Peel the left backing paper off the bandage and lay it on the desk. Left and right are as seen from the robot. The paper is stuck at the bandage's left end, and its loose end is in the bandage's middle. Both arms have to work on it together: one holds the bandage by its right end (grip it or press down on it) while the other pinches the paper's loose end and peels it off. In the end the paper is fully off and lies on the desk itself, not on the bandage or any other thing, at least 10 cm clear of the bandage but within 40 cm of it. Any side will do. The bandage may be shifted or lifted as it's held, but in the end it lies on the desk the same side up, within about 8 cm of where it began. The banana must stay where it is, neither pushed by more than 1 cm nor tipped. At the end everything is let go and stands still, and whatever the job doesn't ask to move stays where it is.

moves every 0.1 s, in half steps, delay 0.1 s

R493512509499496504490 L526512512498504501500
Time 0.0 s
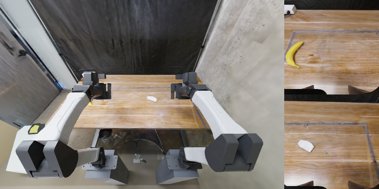C545 R564622367502570572600499498074 L434620365498568573600501502073

R487524517500492506490 L551524524498510501500
R481538524497488510500 L569536533494512500500
R481548513492488507500 L549542525489506500500
R481566511486488509490 L547546526489504500493
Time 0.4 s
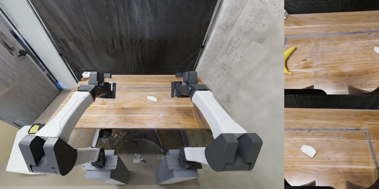C545 R562620371498565576600501501065 L442621369504567574600501494073

R481574511484486510490 L552540532494504500493
R479586514483486510500 L568544535491506499500
R487584505482488509500 L549540525489504500500
R488582502482488509490 L548540527491504499500
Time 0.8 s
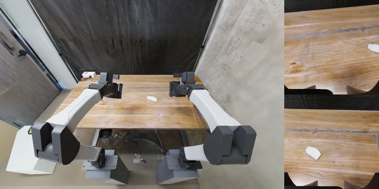C545 R559624376491564576600506507056 L452626374509569572599501487066

R487578507484488510490 L554536532494504500500
R485584512485486512500 L569542539494506500500
R490582501482490509500 L554540525492504501500
R489584500482490509490 L550542527492504501493
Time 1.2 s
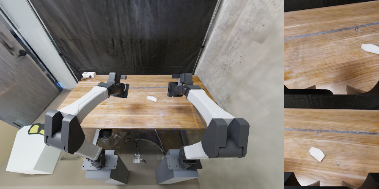C545 R556629380483564575599510514046 L462630379513570570598501481066

R487580505484488510490 L554540532492504501493
R486584507485486512500 L568544537492508501500
R490582497482490509500 L554544525492506501500
R490584495482490509490 L551546524492506501500
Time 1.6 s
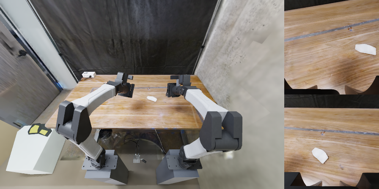C545 R554633384476563574597514519037 L471635385517572568597501475059

R487580500484488510490 L557544529491506499500
R485586505485486512500 L572546536491508499500
R490582497483488510500 L557544524491506499500
R490584495483488510490 L559548523491508499493
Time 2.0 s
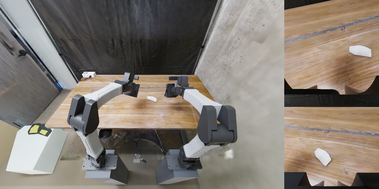C545 R551638388469562572595518525028 L481639390520573565595501469059

R489580498484488510490 L563548526491508499494
R486586503484488510500 L576552534491512499500
R490580495482490509500 L561550521489508500500
R490576497484490510490 L558552520490510501500
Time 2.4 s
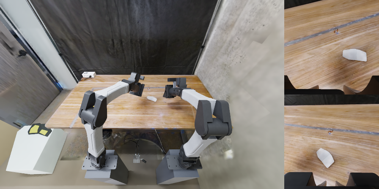C545 R548644391462561570593522531019 L490643396523574563593501464053

R488570502487488511491 L561552523490510501500
R487570507487488511500 L569556526488512502500
R492566503486490509500 L558560513486512503500
R494552506491490510489 L550560508486512503492
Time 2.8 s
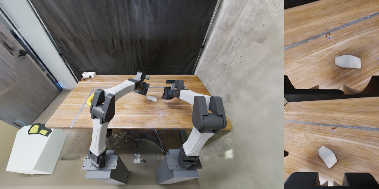C545 R546651393456562565590527535010 L501646401527574562592500460053

R495540510494492508489 L541554507486510503492
R498536511496492508500 L537548508489508504500
R499536509494494506500 L534548505491508503500
R500534506493496505500 L530548500491508503500
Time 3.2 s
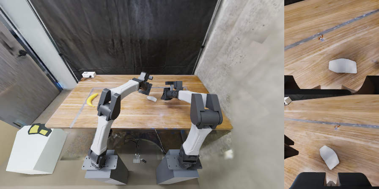C545 R544655395451560563587531539000 L507649405530575559590498456045

R502532506495496504500 L525548498489508506500
R502530506495496504500 L520548495489506506500
R502530506495496504500 L518548496489506506500
R504530505493498505500 L518548496489506506500
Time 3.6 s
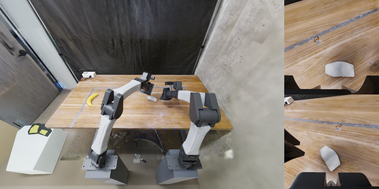C545 R543656396448559562585532541000 L511651406531575558589498454045

R504532505493498505500 L518548496489506504500
R505530502494498502500 L513546493489506504500
R507528502494500502500 L509546490489504506500
R508526499494500502500 L505542490491504505500
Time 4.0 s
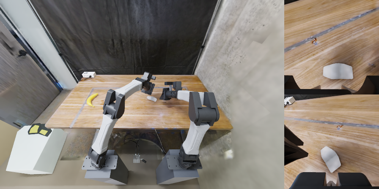C545 R542657397447559561584533542000 L513652407532576557588498453045

R508526499494500502500 L504542488491502505500
R508526499492500501500 L504542488491502505500
R510526499492502501500 L502542489491502505500
R508524497494502500500 L502540489491502505500
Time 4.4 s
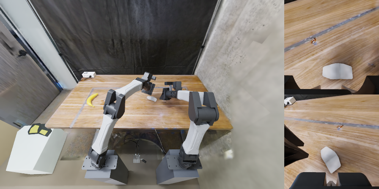C545 R542658397446559561584534542000 L513653407532576556588498452045

R504516494 L499530492493502505500
R502510495 L498516494
R501508496 L499504498
R501506496
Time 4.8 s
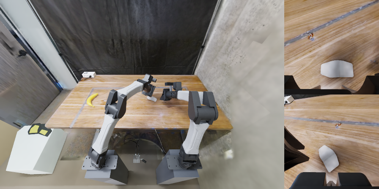C545 R543660398447560560585534541000 L514657406531579553587498452045

R501506496
R501506496
R501504496
R501506496
R501504496
R499504496
R499504496
R499504496
R499504496
R499504496
R479514514 L514512514
R460524531 L529526528
R447528549 L542536540
R441514559 L543542538
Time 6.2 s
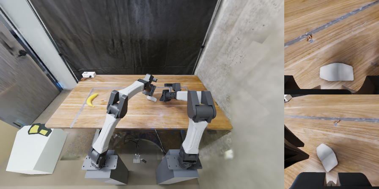C545 R542665398447562558585536540000 L516659409531579553587498451045

R449488561509500501500 L534530528
R471486549511502500500 L520526520
R486496537511504500500 L509520514
R489506527508504499500 L504520511505498496500
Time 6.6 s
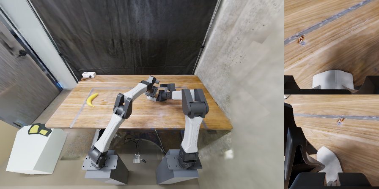C545 R536670403446562557584536541000 L521666412532580551586498450045

R490510519 L499530504
R489510510 L494538494
R489510506 L495526498
R490514501 L496520499
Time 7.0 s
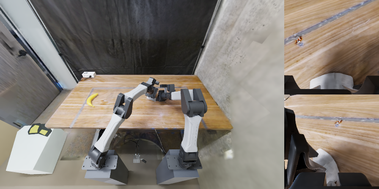C545 R536671406446560559584535541000 L522670413532579553586498450045

R489520498 L495518498
R490524495 L496514499
R489526493 L492514496
R490526491494500500500 L491514493
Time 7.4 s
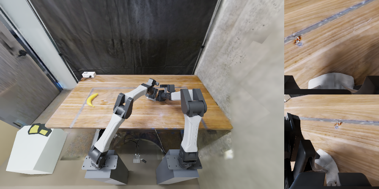C545 R536672407446558561584533542000 L522672414533578554587498450045

R490526489494500500500 L491514493
R490524489494500500500 L491514493
R490524489494500500500 L491514493
R490524489492500501500 L493514492
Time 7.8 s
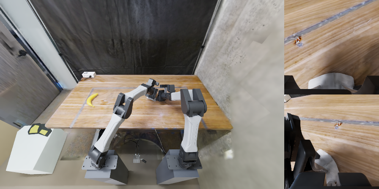C545 R536672407446558561584533542000 L522672414533577554587498450045

R490526489492500501500 L491514493
R490524491494500500500 L493512492494498502500
R490524491493500498500 L493512492494498502500
R492524488493500498500 L494512494
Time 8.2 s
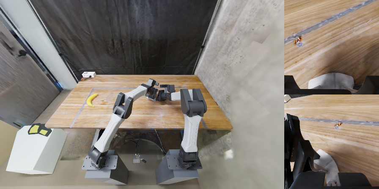C545 R536672407446558562584534542000 L522672414533577555587498450045

R492524490493500498500 L494512494
R492524490493500498500 L495512493
R492524490493500498500 L497510492
R492522490493500498500 L498508494
R492522490493500498500 L499508496
R492522490493500498500 L499508496
R492524490493500498500 L499508496
R492522490493500498500 L501508496
R492522490493500498500 L501508496
R492522490493500498500 L499508496
R492522490493500498500 L499508496
R492522490493500498500 L499508496
R492522490493500498500 L501508496
R492522490493500498500 L492508501
R492522490493500498500 L483508506
R492522490493500498500 L485510505
R492522490493500498500 L483510506498500501493
R492522490493500498500 L481510507498500501493
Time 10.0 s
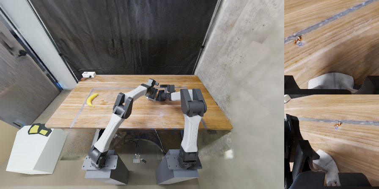C545 R536672407446558562584534542000 L521672414533577554587498450043

R492522490493500498500 L479510507498500501491
R494524489493500498500 L477512508
R495522491495500498500 L476512509499500503492
R497522491495500498500 L474512511499498504493
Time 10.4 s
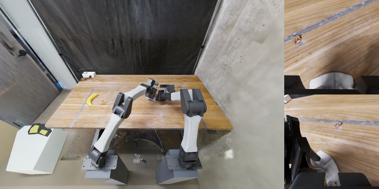C545 R535672407446557561584535542000 L521672413534577553586496450034

R499522490494500496500 L474512511499498504491
R499522490492500496500 L473512514500498506494
R499522490494500496500 L471510515500498506489
R499520490495500498500 L471508519502498506491
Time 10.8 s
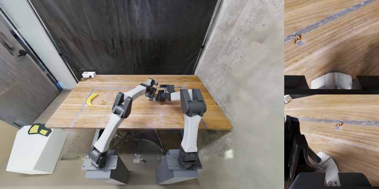C545 R535672407445557561584535542000 L521671413535577552586495449026

R498522488493500498500 L471506519502498506487
R498522488493500498500 L471508519502498506493
R499522490495500498500 L471506521503498508491
R499520490495500498500 L471506521503498508493
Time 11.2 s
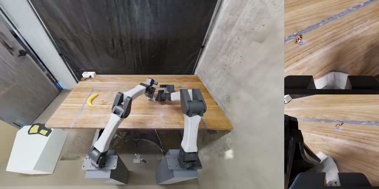C545 R535672407445557561584535542000 L520671413536578552586494449015

R499522490493500498500 L471504521505498507486
R500522489492500496500 L475508520505498507493
R500520489494500496500 L488502519506500504500
R500520489494500496500 L494498519507502502500
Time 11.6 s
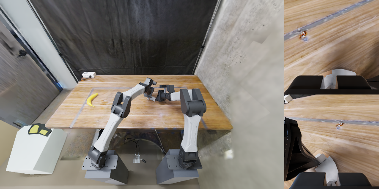C545 R535672407445557561584535543000 L517672413533580550587495451000

R500520489494500496500 L495498521507502502500
R500520489492500496500 L495498521507502502500
R500520489492500496500 L495496521508502504500
R500520489495500498500 L497496520507502502500
R501520491495500498500 L497496520507500502500
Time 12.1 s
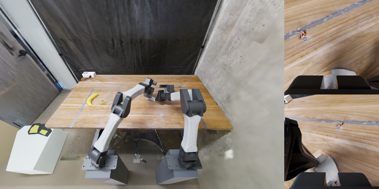C545 R535672407445557561583535543000 L517672413533580550587495450000

R500520489492500496500 L495496517507500502500
R500520489492500496500 L495498515
R501520491494500496500 L494498513
R501520491494500496500 L494498513
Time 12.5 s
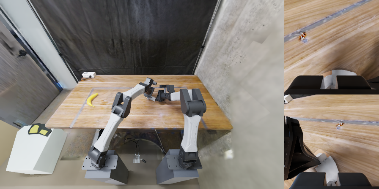C545 R534672407445557561583535543000 L517672414533580551586496449000

R500520489494502496500 L495498510
R501520491494502496500 L494498508
R503520490492502496500 L495498504
R503520490494500496500
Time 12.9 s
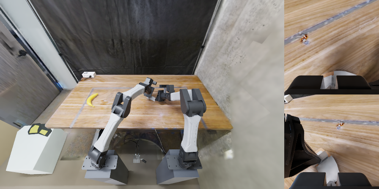C545 R534672407445557561583535543000 L517671415533578552586497450000

R503520490494500496500 L501500496
R503520490494500496500 L502500495
R503520490495502498500 L502500495
R503520490495502498500 L502500495
R503520490492502496500 L502500495
R503520490492500496500 L502500495
R503520490494500496500 L502500495
R503518490494500496500 L501500496
R503520490494502496500 L501500496
R503518490495502498500 L501494497
R503520490492502496500 L503488497501500497500
R503520490494500496500 L503482501
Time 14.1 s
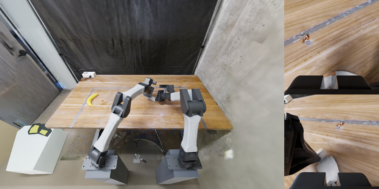C545 R534672407445557561583535543000 L516671416532579553587498450000

R503520490494500496500 L501478502
R503518490494500496500 L499472504505500496500
R503518490494502496500 L496464508505500496500
R503518490495502498500 L493460509507500495500
R503520490492502496500 L490452514507500495500
R503520490494500496500 L485446516508500493500
R503518490494500496500 L481440519510500492500
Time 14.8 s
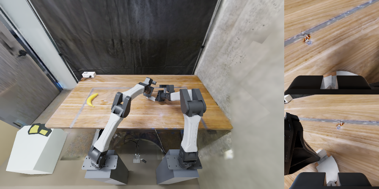C545 R534672407445557561583535543000 L515671416532579553587498451000

R503518490494500496500 L478432523510502492500
R503518490495502498500 L476426523512504492500
R503520490494502496500 L474416528514504491500
R503520490492502496500 L478406527515506488500
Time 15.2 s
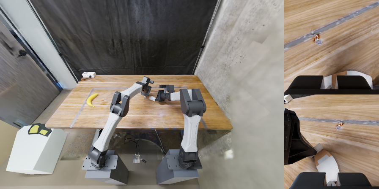C545 R534672407445557561583535543000 L509671419530579554588499453000

R503520490494502496500 L494406519515508488500
R503518490494500496500 L508406512514508486500
R503520490494500496500 L521406505514510486500
R503520490494502496500 L527406503514510486500
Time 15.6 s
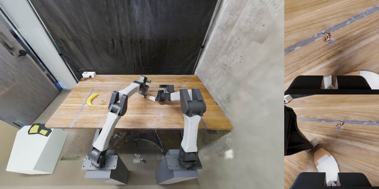C545 R534672407445557561583535543000 L504671422528579554589500454000

R503518490494502496500 L527406503514510486500
R503520490494502496500 L527406503514508486500
R503518490494500496500 L525410504514508486500
R503520490494500496500 L518426504511506490500
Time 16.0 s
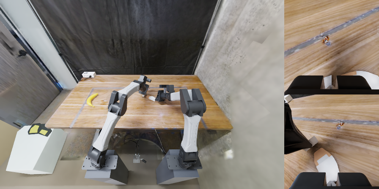C545 R534672407445557561583535543000 L505667422531577555588498452000

R503518490494502496500 L512456504508504493500
R503518490494502496500 L508486504
R503518490494502496500 L503506503
R503520490494502496500 L501508504
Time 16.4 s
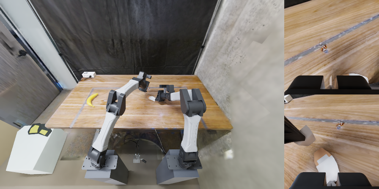C545 R534672407445557561583535543000 L507659422536573558587497450000

R503520490494502496500 L501508504
R503518490494502496500 L501508502
R503518490494502496500 L499510503
R503520490494500496500 L498510501
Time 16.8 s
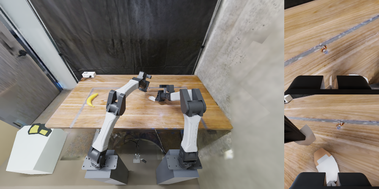C545 R534672407445557561583535543000 L507658422536573558587497450000

R503518490494500496500 L498510501
R503518490494502496500 L499510498
R503518490494502496500 L498510501
R503518490494502496500 L498510501
R502512495 L469510507498492505500
R501506497497502497500 L441510513496488508500
R500502500 L428510513496486508500
R501496502499502498500 L404508517494482508500
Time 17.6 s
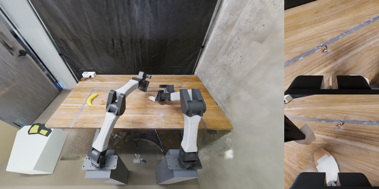C545 R534672407445557561583535543000 L505658423535573559587497451000

R499488503 L391510516493478511500
R499486503501500497500 L402502512493480511500
R499476504504500499500 L405498508495482510500
R500468506506500500500 L408492510495482510500
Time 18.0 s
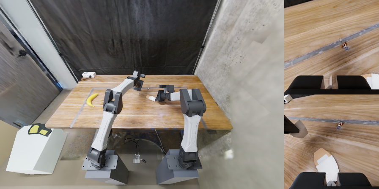C545 R534672407445557561583535542000 L491661427527576560592499460000

R498462507506500500500 L413490508496484508500
R499452509508502499500 L409486511497482510500
R500442511513502500500 L404482515499480509500
R498436513513502500500 L412480515501482508500
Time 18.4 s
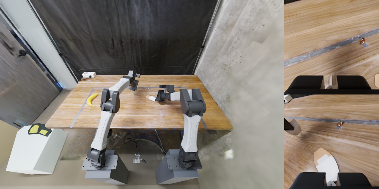C545 R534672407445557561584535542000 L478662428519579559595502468000

R498426513515502501500 L416488521505488509500
R499418515518502502500 L425498521505494509500
R500412517520500501500 L432504518503496509500
R500412517520500501500 L455522505500498506500
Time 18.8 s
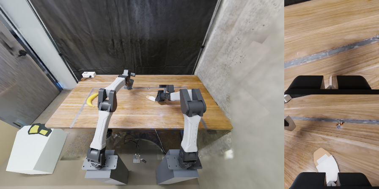C545 R534672406446558561584535542000 L466661432512578561596505474000

R500412517520500501500 L476534498499500503500
R500414519522500503500 L492544490494500500500
R500412519522500503500 L496544482491500499500
R501414521522500503500 L498534488492500496500
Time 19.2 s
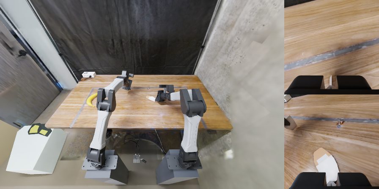C545 R534672406446558560584535541000 L463664434511577563596507474000

R499414522522500503500 L496540484492500496500
R499418522520500501500 L496540484492500496500
R500432517518500502500 L496544482490498495500
R501454515511500502500 L493542481489498498500
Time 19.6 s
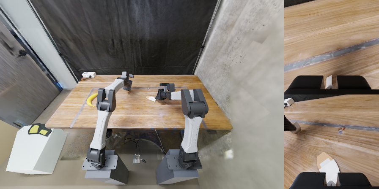C545 R534665407445555563584533543000 L464666434513576563596506473000

R501476510 L493532486492498496500
R500492506 L493530486493496498500
R499494504 L492530484490496497500
R499494504 L491524486491496499500
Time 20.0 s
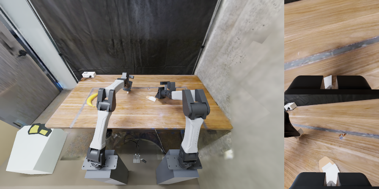C545 R534662408445552565584532544000 L464668433513577563596506473000

R499494504 L492522488493496498500
R498494505 L492522488493496498500
R498496505 L492522488493496498500
L492516490493498498500
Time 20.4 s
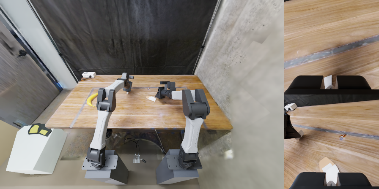C545 R534661408445552565583532545000 L464669433513577562596505474000

L495510493
R501504497 L499508496
R500504500 L503506497
L504506499
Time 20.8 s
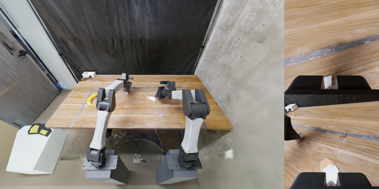C545 R534661408445552565583532545000 L462670432513578561597504475000

L504504499
L502504499
R502504499 L503504501
R500504500 L503502501
R500504500
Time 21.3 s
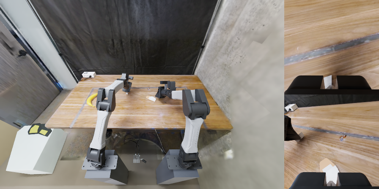C545 R534661408445552565583532545000 L463671432513579560597504474000

R499504498
R500504500 L501496504
R502504499 L501494504
R500504500 L501494504
R499504498 L501494504
R507496491500500500515 L501494504502500499514
R514490485500500500515 L501494504502500499510
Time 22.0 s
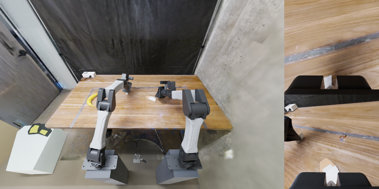C545 R534661408445552565583532545001 L462671431513579560597504474001

R517484477500500500527 L501494504502500499522
R524476472502500499512 L501496504502500499510
R531468468502500499521 L501498502502500499524
R534468464501500497513 L501498502502500499514
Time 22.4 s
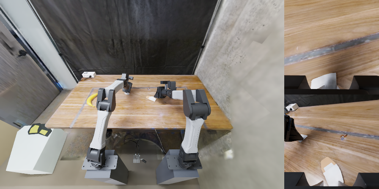C545 R534659407444552565583534545034 L463671432513579560597504474029

R533474463501500497521 L500498500500500500525
R531480461501500497513 L500500500500500500516
R531482461501500497521 L501470504506500500525
R533482461501500497513 L503442508512500498514
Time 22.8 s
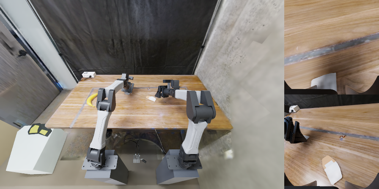C545 R538654404444552565583533545064 L463671432513579560597504474063

R525488468501500497506 L498422488510500499508
R517496475 L492406471508500499500
R512504479 L489394457506500500500
R510508480 L490404467
